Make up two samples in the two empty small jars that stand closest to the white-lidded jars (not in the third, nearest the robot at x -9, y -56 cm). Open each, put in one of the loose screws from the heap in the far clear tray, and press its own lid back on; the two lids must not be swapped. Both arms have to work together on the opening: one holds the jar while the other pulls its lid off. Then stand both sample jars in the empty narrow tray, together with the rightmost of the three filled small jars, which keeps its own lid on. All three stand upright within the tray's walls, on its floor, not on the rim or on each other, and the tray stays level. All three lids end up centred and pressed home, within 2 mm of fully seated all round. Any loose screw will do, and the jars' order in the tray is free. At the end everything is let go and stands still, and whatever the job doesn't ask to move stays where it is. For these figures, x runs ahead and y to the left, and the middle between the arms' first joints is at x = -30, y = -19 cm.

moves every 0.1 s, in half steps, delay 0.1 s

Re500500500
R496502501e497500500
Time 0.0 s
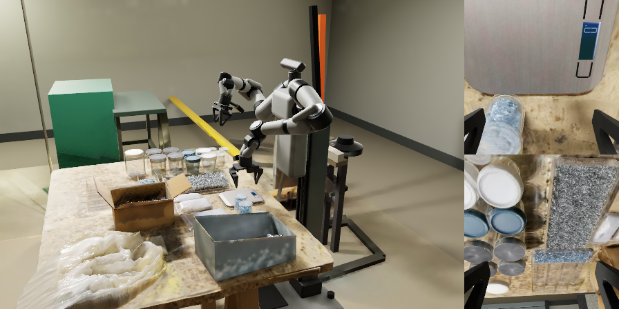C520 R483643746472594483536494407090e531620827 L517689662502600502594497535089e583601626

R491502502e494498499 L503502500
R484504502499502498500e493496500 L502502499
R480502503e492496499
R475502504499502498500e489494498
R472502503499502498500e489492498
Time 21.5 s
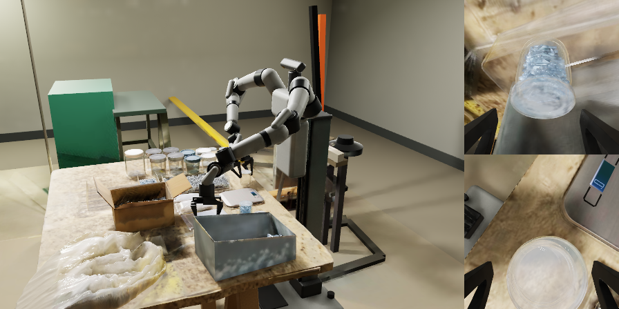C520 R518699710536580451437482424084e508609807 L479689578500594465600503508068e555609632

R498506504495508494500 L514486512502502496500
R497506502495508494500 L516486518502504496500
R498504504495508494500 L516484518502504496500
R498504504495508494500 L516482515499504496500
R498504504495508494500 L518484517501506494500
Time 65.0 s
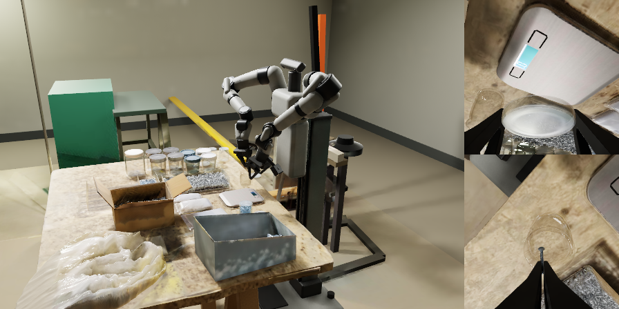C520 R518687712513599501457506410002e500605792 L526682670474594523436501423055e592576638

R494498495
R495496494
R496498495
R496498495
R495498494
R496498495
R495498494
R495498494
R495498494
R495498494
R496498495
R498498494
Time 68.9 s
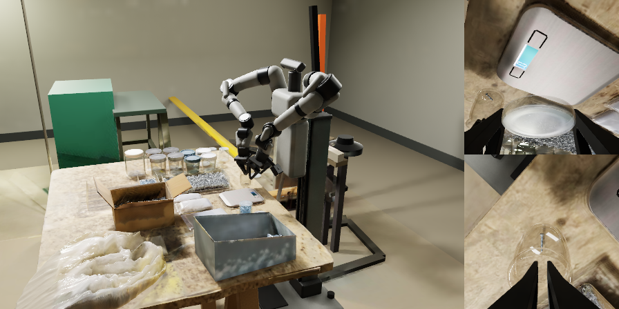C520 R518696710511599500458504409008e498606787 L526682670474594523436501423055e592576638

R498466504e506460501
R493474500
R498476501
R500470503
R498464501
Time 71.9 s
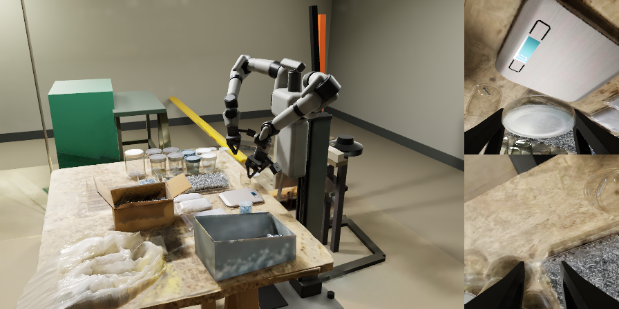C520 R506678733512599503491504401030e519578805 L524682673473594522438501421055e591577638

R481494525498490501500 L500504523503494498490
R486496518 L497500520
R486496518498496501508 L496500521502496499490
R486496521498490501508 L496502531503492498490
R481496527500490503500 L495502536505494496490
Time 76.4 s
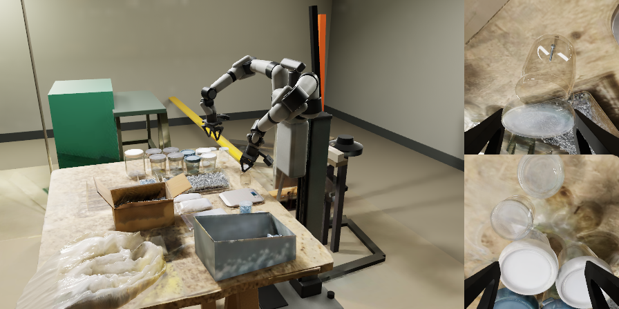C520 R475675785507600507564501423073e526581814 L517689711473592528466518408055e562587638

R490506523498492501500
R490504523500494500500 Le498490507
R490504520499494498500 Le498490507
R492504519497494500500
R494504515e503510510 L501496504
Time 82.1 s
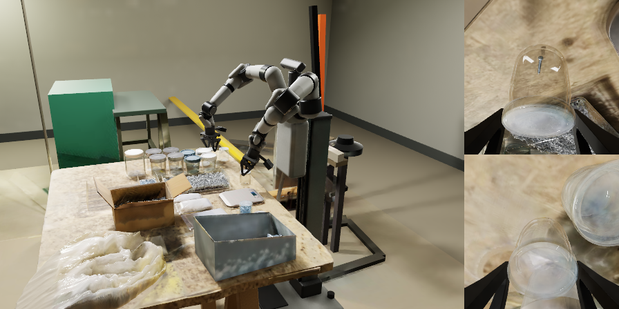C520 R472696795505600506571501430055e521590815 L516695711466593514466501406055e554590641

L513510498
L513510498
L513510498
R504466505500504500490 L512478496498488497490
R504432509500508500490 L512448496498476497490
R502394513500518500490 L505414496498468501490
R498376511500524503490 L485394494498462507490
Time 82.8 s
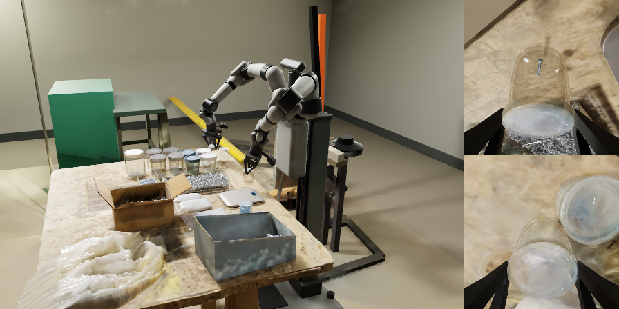C520 R474689797507600506568500427055e524587816 L520690711469595510476502403055e558588640

R518392484500528503490 L488408471497460502490
R538416461502530503490 L491426454497460502490e572442506
R535456461501520502490 L491456454497472502490e554454509
R519482473500510503490 L491476469496484505490
R514498485501508502490 L500494477500490500490
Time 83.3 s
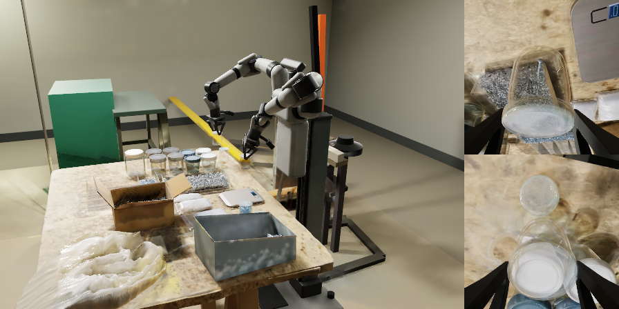C520 R480670790507600504553499415055e533579818 L516672705465594499504500400055e571576640

R515498481501506502490 L501494479500490500490
R513496475501504502490 L499492478500490500490e518480511
R513496475500506500490 L499492478500490500490e516476515
R513496478498506501490 L495490476498490501490
R513496475500504503490 L491492474497490502490
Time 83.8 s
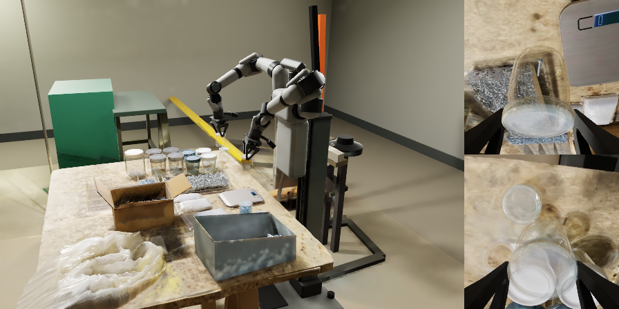C520 R485671786508600504545500411055e535578818 L517671700467594497513501401055e577572641

R514498472501504502490 L494496472498490501490
R512498473501504502490 L495498466498488501490
R511498472498504501490 L495500466498488501490e517484512
R510498470498504501490 L496500468500488500490e515482514
R511500472501506502490 L490496470498490501490
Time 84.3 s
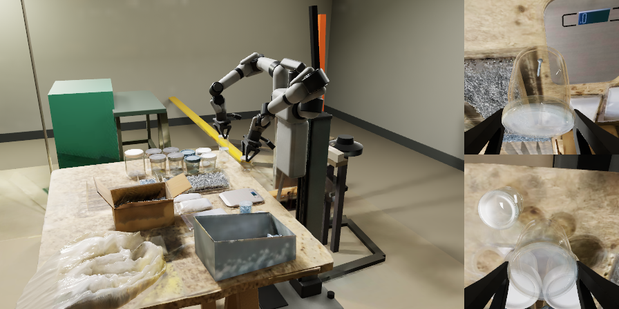C520 R489672780508600503540500408055e536578818 L517671693468594494522501403055e581571642

R513500470501504502490 L491496472498490501490
R513498470498504501490 L494498469498490501490
R510498470498504501490 L494498469498490501490
R508500471500504500490 L496498468498490501490
R510500470500504500490 L497500470500490500490
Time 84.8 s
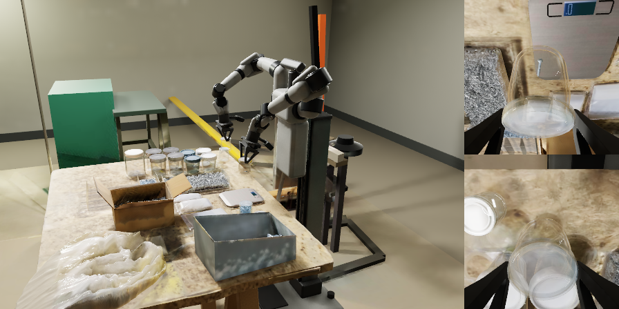C520 R493673773508600503535500406055e536578818 L515670687467594490530501405055e584570642

R510500470500504503490 L497500470500488500490
R510500470500504503490 L497500470500488500490
R510500470500504500490 L497500470500490500490
R510500470500504500490 L496500468497490500490e509494506
R511500469500504500490 L497500470499488498490e508494504
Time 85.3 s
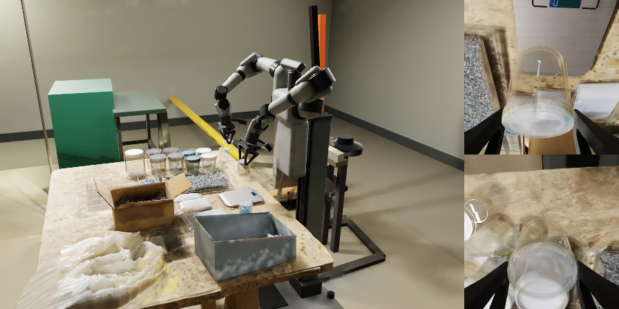C520 R495675767508600503529500404055e535578817 L514670680468594488539501408055e587570642

R511502469500504500490 L497498472500490500490
R509500468498504501490 L494498472500490503490
R510502470500504500490 L494498469498490501490
R510502470500504500490 L495500471500490500490
R511502469500504500490 L496500468500488500490
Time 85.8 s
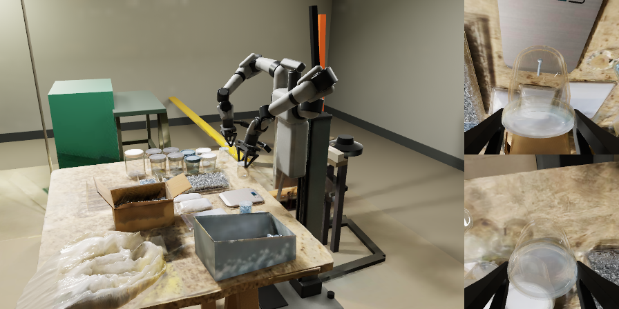C520 R498676760508600502523500403055e533578816 L513670673470594485546501411055e589570642

R514502469500504500490 L498500471500488500490
R513504470500504500490 L497500472498490501490
R511504469500504500490 L497498470498490501490
R513504470500504500490 L496498468497488500490
R515504471499504498490 L496500468499488498490
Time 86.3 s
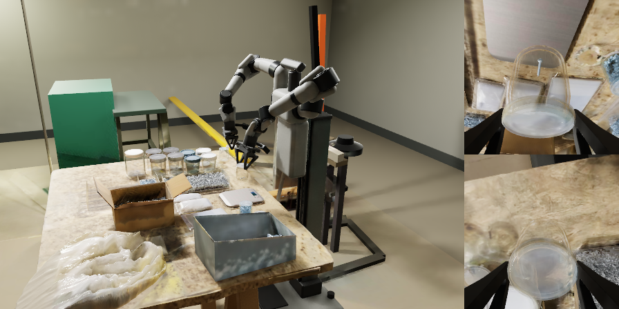C520 R500677753507600502518500402055e530579815 L512670667470594483553501415055e590570642

R515504471 L497500470499488498490
R514504469502504499490 L497500467497488500490
R514504469502504499490 L496498468497488500490
R514504469499504498490 L496498468497488500490
R514506469499504498490 L496498468497488500490
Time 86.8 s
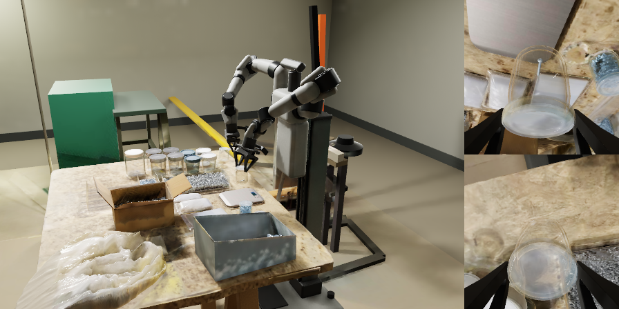C520 R503679746507600501512500401055e527580813 L511670661473594480561501421055e591571642

R516506468499504498490 L497498467498488501490e508510491
R517504470499504498490 L496498465498488501490e508510491
R515504471502504499490 L499500466497488500490
R515504471502504499490 L497500467496488498490
R516504468499502498490 L495498466497488500490
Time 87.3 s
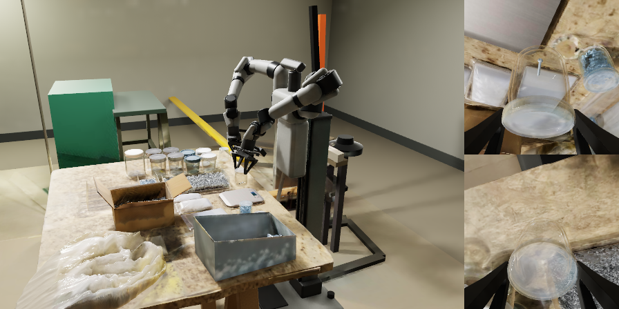C520 R505680740507600501507500400055e523581811 L510670655474594479567502426055e593572641

R514504469499504498490 L495498466497488500490
R514504469 L497500467497488500490
R517504470500504500490 L497498470497488500490
R517504470499504498490 L499498468499488498490
R516504468499504498490e479496473 L497498467499488498490
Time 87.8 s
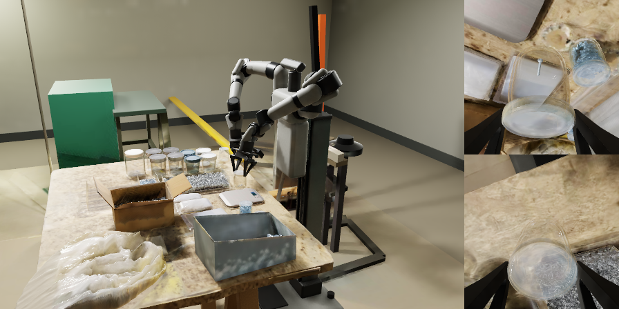C520 R508682732507600500501500400055e518583807 L509670648476594476574501432055e592572640

R514504469499504498490e479496469 L497498467497488500490
R510500467498502501490 L500500470499488498490
R503500465500504503490 L499498468499488498490
R509500466498504501490 L496498465497488500490
R512502466499504498490 L499500468497488500490
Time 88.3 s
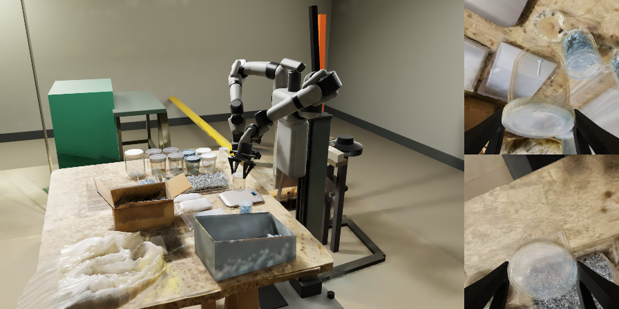C520 R511684726508600500495500400055e513584802 L508670641478594474579502439055e592573640

R516504468499504498490 L499500468499488498490
R515502466499504498490 L499498468499488498490
R517502467499504498490e481500465 L499498468499490498490
R514506469499502498490e481500465 L500500470499488498490
R508512474498502501490 L499498466498488497490
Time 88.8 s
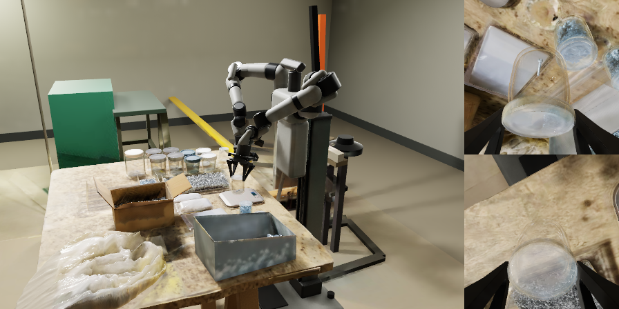C520 R515685719509600500490500401055e507587796 L507670635480594473584502446055e591574639

R503516478498506501490 L498498464496488498490
R511518479499504498490 L496498465497488500490
R511518479499504498490 L497500470499488498490
R511518479497504500490 L496500468499488498490
R511518479499504498490 L497500467499488498490
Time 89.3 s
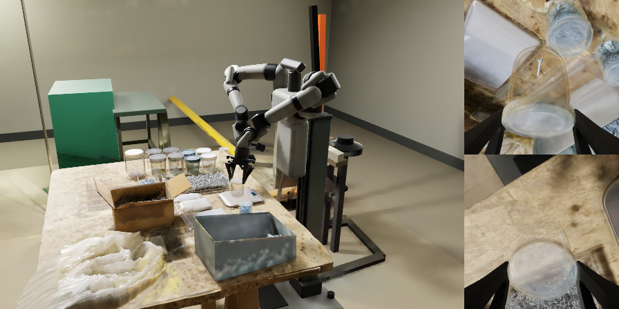C520 R515689715508600499485500401055e504589790 L506670628483594471589502454055e590574638

R509512486e489504476 L499500478499492498490
R504508489e494498482 L499498478499492498490
R500506493 L498498474499490498490
R497508492 L497498467498486497490
R498508494 L497500467498488497490
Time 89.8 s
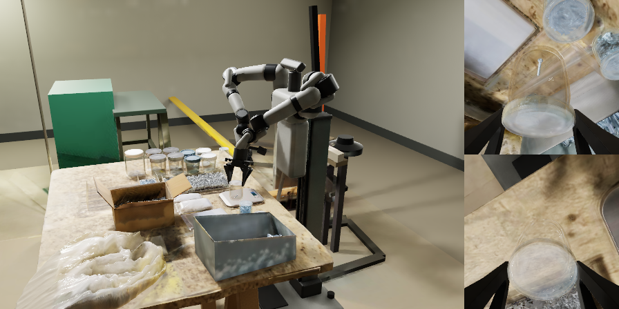C520 R517693713509600499483501401055e501592786 L505670621486594469593502463055e589575638

R502510496 L495500471499488498490
R500510493 L497500470499488498490
R500510493 L499500468499488498490
R500508493 L499500476499492498490
R501504494 L497500477499492498490
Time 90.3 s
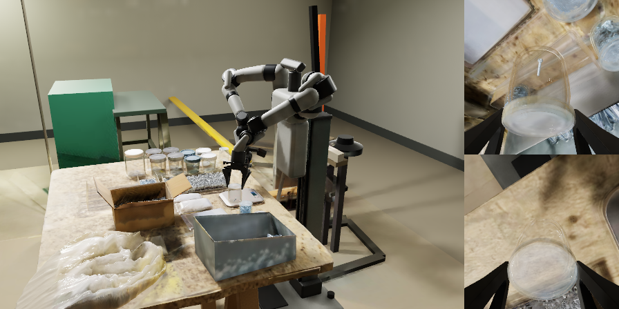C520 R517695713509600499483501401055e500593785 L504670613489594468596502471055e587576637

R499502496 L496500475499490498490
R499502496 L496500468499490498490
R499502496 L497500467499490498490
R499502496 L497502470499490498490
R499502496 L497502472500490497490
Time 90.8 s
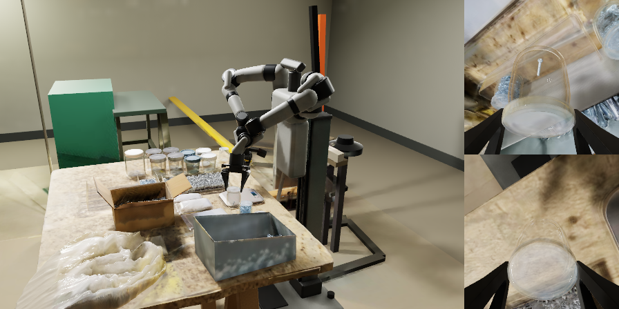C520 R517696713509600499483501401055e500593785 L503670607491594467598502478055e585577636

R499502496 L497502472500490497490
R499502496 L499500478499492496490
R499502496e498494491 L497504480499494496490
R499502496e500494490 L491506479
R499502496 L491506474499496498490
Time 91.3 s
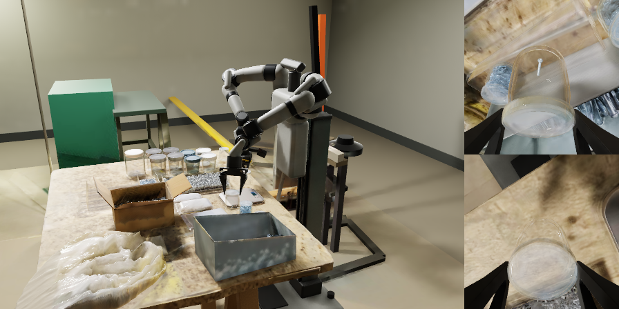C520 R517696713509600499483500401055e500593785 L502671600494594466599501486055e581579635

R499502496 L493506478502496499490
L491506482502496499490
L491504482
L492506486499498498490
L493504488
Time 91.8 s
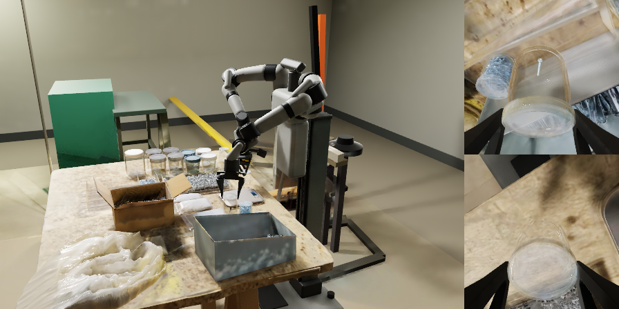C520 R517696712508600499483500401055e500592784 L500672594495594466599501489055e578581634

L493504488
L493502488
L493504490
L491504492
L491502492
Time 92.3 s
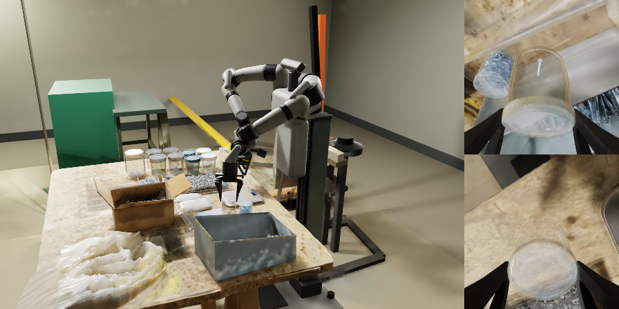C520 R517696712508600499483500401055e500592784 L499673592496594466600501491055e576583634

L493502490
L493502490
L493502490
L491502492
L491502492
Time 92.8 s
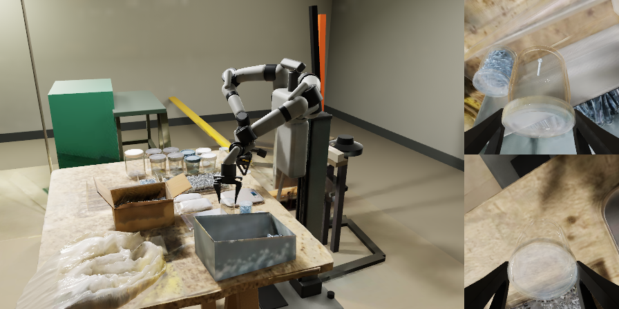C520 R517696712508600499483500401055e500592784 L497674589496594466600501491055e574584634

L491502492
L491502492
L491502492
L491500492
L494500495
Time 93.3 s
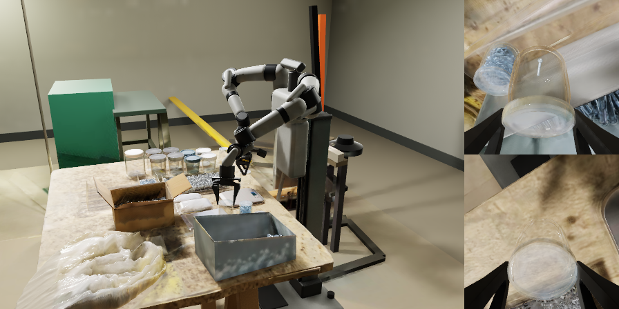C520 R517696712508600499483500401055e500592784 L496675588496594466600501491055e572585633

L496498498
hold
hold
hold
hold
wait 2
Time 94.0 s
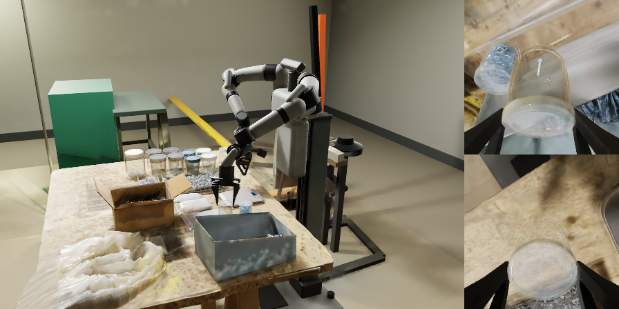C520 R517696712508600499483500401055e500592784 L496675587496594466600501490055e571586633

hold
hold
R498502497498500501531 L501512502
R499502498498500501531 L502524503
R500500497498500501522 L504532505
R500498493 L506534505
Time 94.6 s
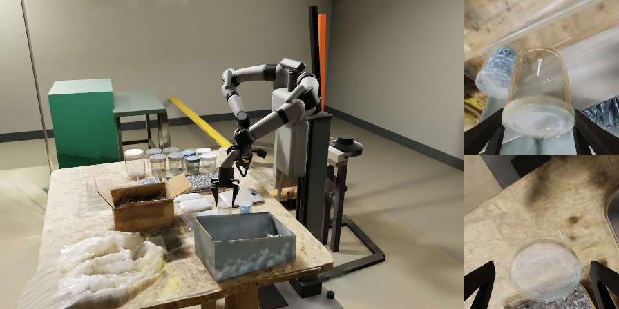C520 R517696713508600499483500401080e500593784 L495676587495594466599501490055e571586633

R501498494 L504524505
R501498494495502496500 L506526501
R501498494494504495500 L504530499
R502500496494506492500 L504536499
R502500496493508490500 L506536498
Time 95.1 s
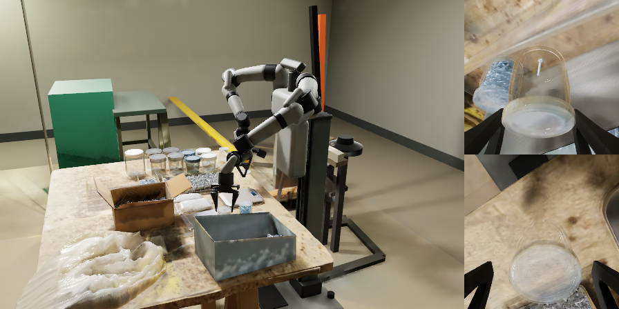C520 R517697713510599497481499402084e501593785 L495683589495594467599502489055e569589633

R498500494492508493500 L506532495
R499502496489512488500 L505532494
R500502493484516485500 L505532494
R496504498486516485500 L506528495
R499504498484518482500 L505526496
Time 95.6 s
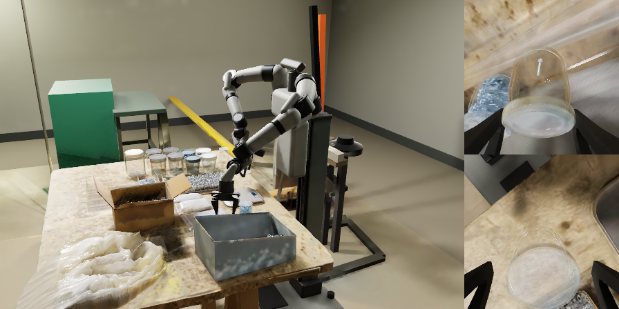C520 R518697712517598488472493404084e501595790 L495690589495594467599501489055e567593632

R500502493479522479500 L504526495
R498506497480526477500 L505518494
R497508500480526477500 L505508496
R498504497477526477500 L506506495500496500515
R497506500479526479500 L505506496500498500515
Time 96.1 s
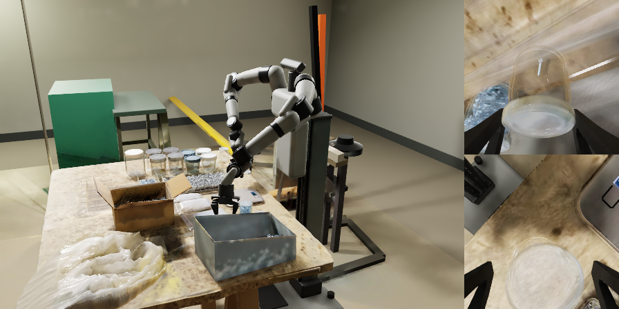C520 R518699711530590469453486413084e504600798 L495694589495594466599501489055e566595632

R496504498485520484500 L508494497500498500512
R499502498489512488500 L505480496
R497496492490510493500 L506472495
R495498496491510492500 L506466498
R495498496491510492500 L507470502
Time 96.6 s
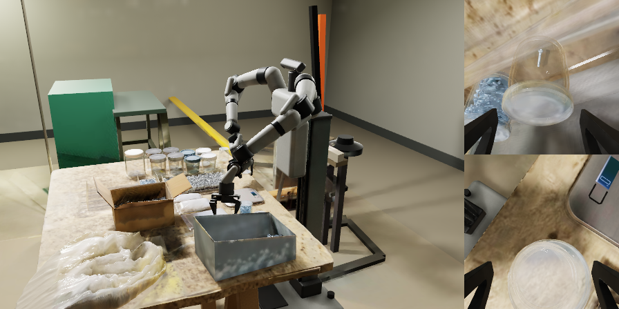C520 R519700711536581454439483423084e507604803 L495692588495594466599502490068e566594632

R493500498492508493500 L508476501
R498498497492508493500 L512480509502500496500
R496498495492508493500 L512478516502504496500
R495498496492508493500 L513478520500506497500
R494498495491508494500 L515478516500506497500
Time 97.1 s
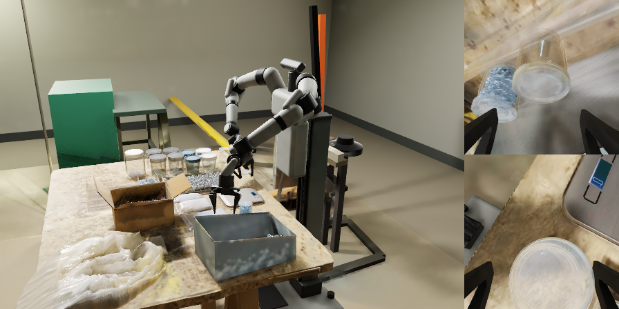C520 R519701711538576447433484428084e507606805 L495685589494594466599502488068e569590632

R495498496491508494500 L516478515500506497500
R496498498492508493500 L516478515500506497500
R493498498492508493500 L514482515500506497500
R492498496492510493500 L516490518499508496500
R495498496492510493500 L517498522499510496500
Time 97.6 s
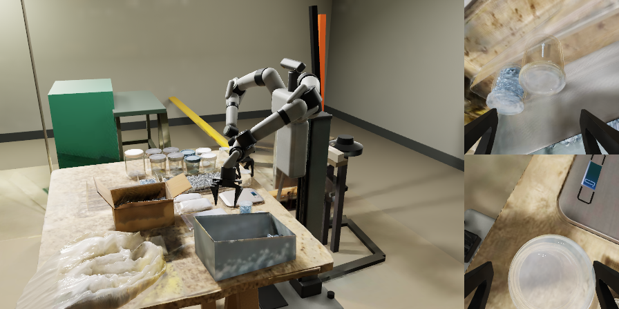C520 R519701711539571441428484433084e508608806 L495679594491594467598503481068e573586633

R495498496490510493500 L519502528499512496500
R495498496490510493500 L516500528499514498500
R493500498491510492500 L513498528500514500500
R495498496492508493500 L510498520500510500500
R492498496492510493500 L511500522500512500500
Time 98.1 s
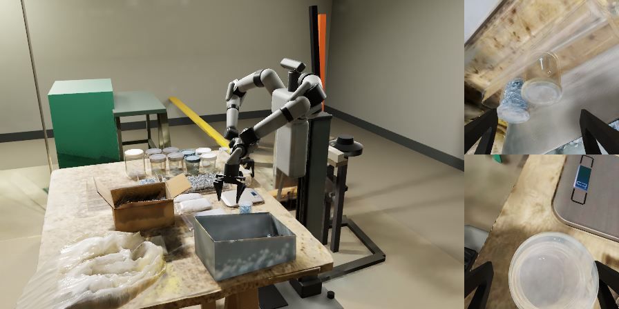C520 R519701711539564434422485440084e509611808 L498679601489594468595501470068e577583634

R493498498490510493500 L512502526502514499500
R493498498490510493500 L515502529500514497500
R494500499491512492500 L513500528499514498500
R493498498491512492500 L512502529500514500500
R493498498494508495500 L509502518500510500500
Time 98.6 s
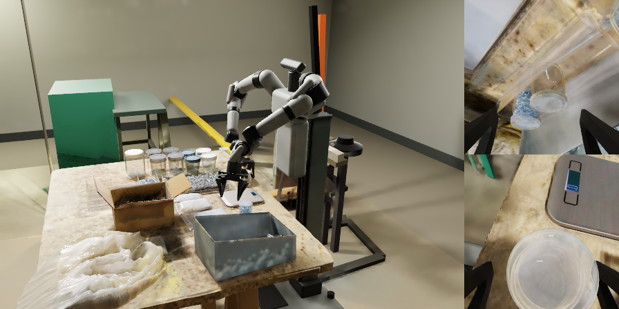C520 R519702710537557426416487448084e510614809 L499678608485594469591501458068e580581635

R493498498494508495500 L512502519502510499500
R492496496490510493500 L512502526502514499500
R492500499488512491500 L513502530500516500500
R494500499491512492500 L512502529500514500500
R493498498491512492500 L513500528502514499500
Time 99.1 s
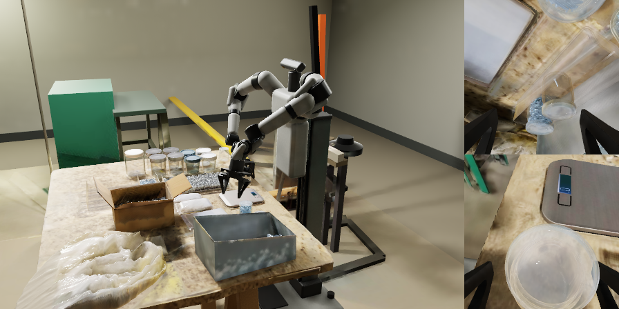C520 R519702710535550421412490454084e511616809 L501678613481594471585501448068e582580635

R492498496488512491500 L513500528500516497500
R492500499488512491500 L513502528499516498500
R494500499491512492500 L513502530500516500500
R493498498491512492500 L513502530502516499500
R492498499491510492500 L512502526502514499500
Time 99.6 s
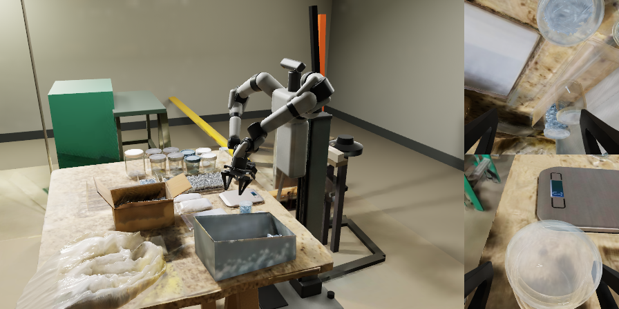C520 R519703710531541414407495464084e512620810 L503678621477594474576501435068e585578636

R492500499491510492500 L511502527500514500500
R493498498491510494500 L515502529500514500500
R493498498491510494500 L513502530502516499500
R493498498492508493500 L512502529502516499500
R490498497494508495500 L511502524500514500500e513502498
